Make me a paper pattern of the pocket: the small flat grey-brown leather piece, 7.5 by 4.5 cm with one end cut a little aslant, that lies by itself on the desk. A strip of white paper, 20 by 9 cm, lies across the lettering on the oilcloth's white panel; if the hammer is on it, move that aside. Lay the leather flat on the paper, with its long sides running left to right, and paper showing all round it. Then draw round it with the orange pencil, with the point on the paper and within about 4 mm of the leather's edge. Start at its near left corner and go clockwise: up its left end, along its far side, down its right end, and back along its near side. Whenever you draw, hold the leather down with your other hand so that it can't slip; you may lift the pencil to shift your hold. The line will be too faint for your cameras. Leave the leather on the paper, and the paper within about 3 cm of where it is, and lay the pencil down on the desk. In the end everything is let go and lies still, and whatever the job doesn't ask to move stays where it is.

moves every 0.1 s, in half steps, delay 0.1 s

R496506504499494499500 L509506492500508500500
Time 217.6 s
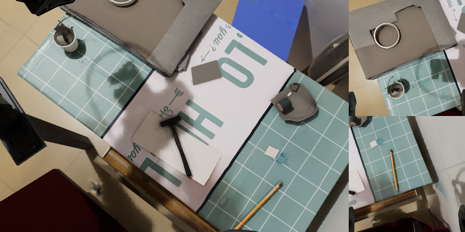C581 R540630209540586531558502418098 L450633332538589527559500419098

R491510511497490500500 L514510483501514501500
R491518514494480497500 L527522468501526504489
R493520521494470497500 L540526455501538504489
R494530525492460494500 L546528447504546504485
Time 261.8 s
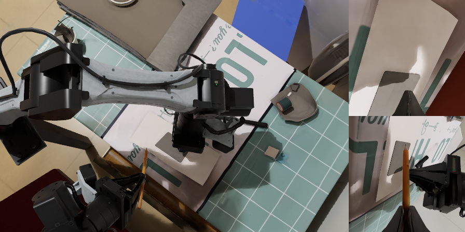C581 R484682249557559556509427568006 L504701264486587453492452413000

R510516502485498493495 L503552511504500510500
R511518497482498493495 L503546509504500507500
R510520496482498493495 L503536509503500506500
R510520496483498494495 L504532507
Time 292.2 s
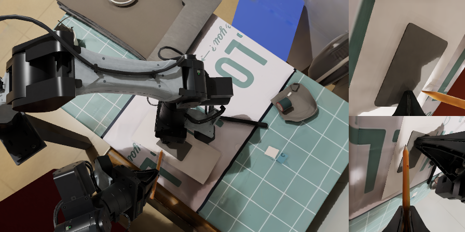C581 R491688251562565543513437577006 L494705269483586452494451413000

R486506503497498503495 L493524501506502503500
R484506501 L491524503506500503500
R486506503 L491524503506500503500
R484506504 L493524501506502503500
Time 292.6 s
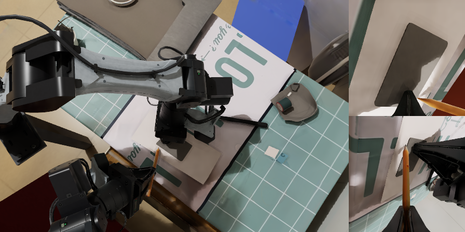C581 R489688252562565544513437577006 L494705269484586452494451413000

R487504504 L493524501506502503500
R489504503496498501495 L493524501506502503500
R494504503497500500495 L491524503506500503500
R499504501497502497495 L493524501506500503500
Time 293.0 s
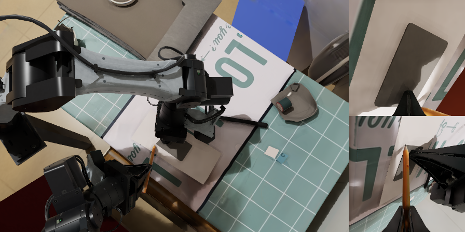C581 R487688254561565544512437576006 L494705269484586452494451413000

R501502501497502494495 L491524503506502503500
R504500499499502493495 L493524501506502503500
R506494494496502493495 L493524501506502503500
R507488493494504494495 L493524501506502503500
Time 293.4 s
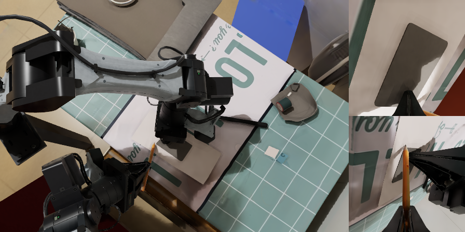C581 R486688255563564544512436576006 L494705269484586452494451413000

R504480499496504496495 L493524501506500503500
R500474503 L491524503506500503500
R500468494 L493512499503500503500
R502464484 L496502493500500500500
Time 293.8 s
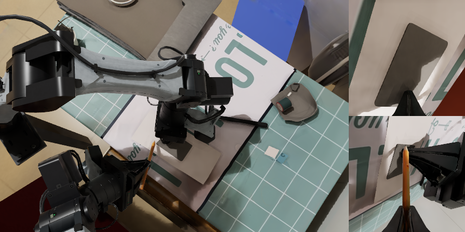C581 R486685256564564544512436576006 L494705269484586452494451413000

R505464476496500496495 L497490489497498500500
R507458473 L499480487493498499500
R507458482 L502470484490498498500
R507464487 L503464483490498496500
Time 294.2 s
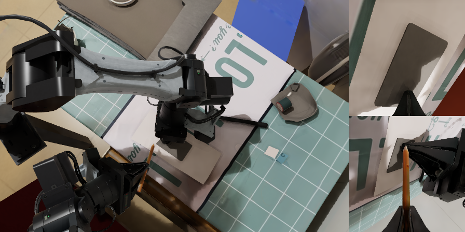C581 R486682254565564542511438577006 L494705269484586452494451413000

R506474492 L504458482489498497500
R504478493 L504454482490498496500
R504478493 L503448483490498496500
R503478494 L499446482489498497500
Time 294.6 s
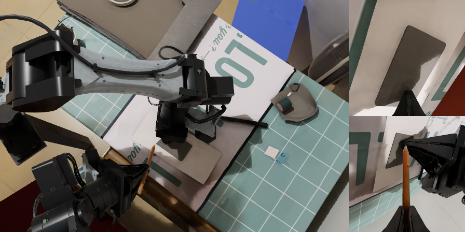C581 R486681253565564542511438578006 L494704270484586452494451413000

R503480497 L499440482489498497500
R501486499 L499438482489498497500
R501494499 L499442482489498497500
L496446482489498497500
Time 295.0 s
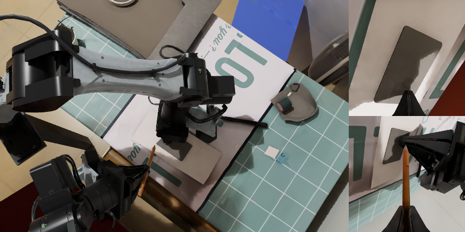C581 R487678253565563543511437577006 L495703270484586452494451413000

L496448482489498497500
L496448482489498497500
L496448482489498497500
L499452482490498496500
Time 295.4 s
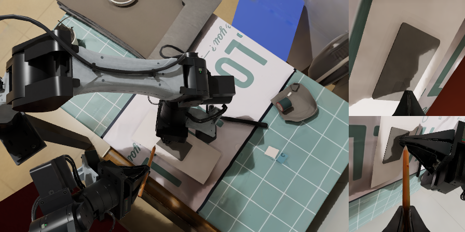C581 R487678253565563543511437577006 L494702269483586452494450413000

L503458486492498494500
L503472489494498494500
L501490493
L499502496
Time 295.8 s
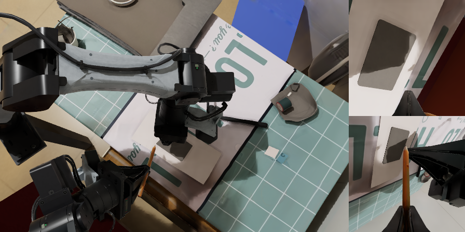C581 R487678253565563543511437577006 L495696268486584448494447415000

L497508500
L497508500
L497508500
L497508500
L499508501
L499508501
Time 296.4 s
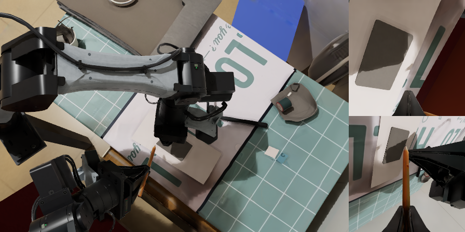C581 R487678253565563543511437577006 L494696267486584448494447416000

L501506501
L501506501
L501504501
L500504503
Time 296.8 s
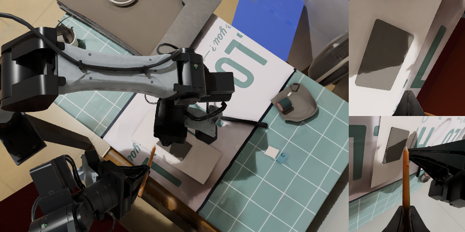C581 R487678253565563543511437577006 L494696267486584448494447416000

R507502496504506504495 L499482501
R516502490511510509495 L497460503
R530504482520518517495 L479442512507496499511
R537506478528522523495 L463428522511492494511
R544506479534528529495 L439426532518488490522
